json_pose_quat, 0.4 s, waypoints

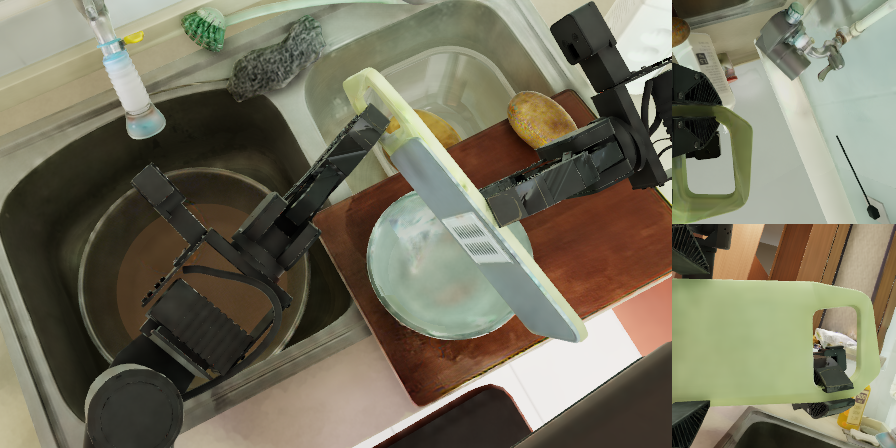R 284 -124 430, 0 100 1, 30 1 -95, 104. L 407 -106 421, 39 -91 12, -38 -4 93, 11. Camera 163 53 1015, 27 -14 -95, -45 -89 0
{"right": {"position": [0.284, -0.124, 0.430], "rotation": [0.704, -0.694, -0.107, -0.106], "gripper": 0.104}, "left": {"position": [0.407, -0.106, 0.421], "rotation": [0.693, 0.663, 0.010, 0.282], "gripper": 0.011}}

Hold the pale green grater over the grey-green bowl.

{"right": {"rotation": [0.705, -0.694, -0.107, -0.105], "gripper": 0.067}, "left": {"rotation": [0.693, 0.663, 0.010, 0.283], "gripper": 0.000}}
